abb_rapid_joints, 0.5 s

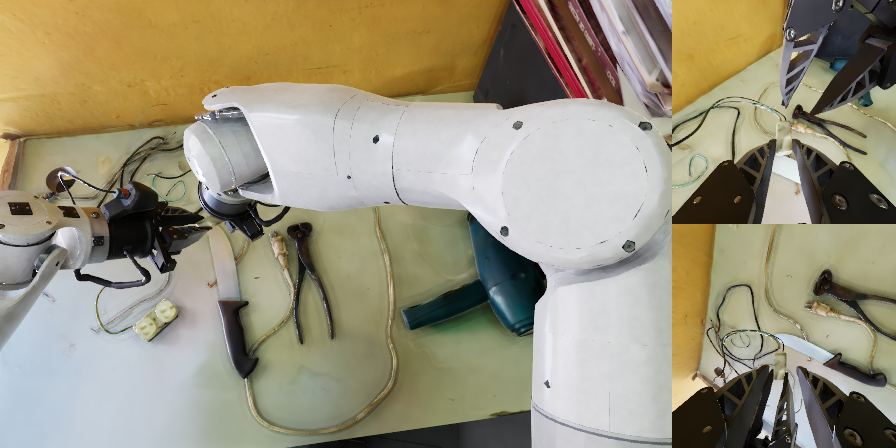R joints 22 -93 -30 -81 -129 -22 -41, 394 182 168, 11 32 -94, -74 -60 -29, 36. L joints 109 -26 -99 -117 -43 40 -39, 381 221 136, 42 -61 -67, -75 -65 12, 19. Camera 112 -20 799, 40 4 -91, 9 -100 0
T_ROB_R: MoveAbsJ [22.1,-93.1,-30.4,-81.2,-129.3,-22.0,-41.0], vmax, fine, tool0;
T_ROB_R: g_MoveTo 35.9;
T_ROB_L: MoveAbsJ [108.7,-25.9,-99.5,-116.6,-42.6,40.1,-38.9], vmax, fine, tool0;
T_ROB_L: g_MoveTo 19.2;

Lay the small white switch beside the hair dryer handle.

T_ROB_R: MoveAbsJ [20.2,-94.4,-31.3,-79.4,-129.8,-21.6,-40.2], vmax, fine, tool0;
T_ROB_R: g_MoveTo 35.6;
T_ROB_L: g_MoveTo 0.0;
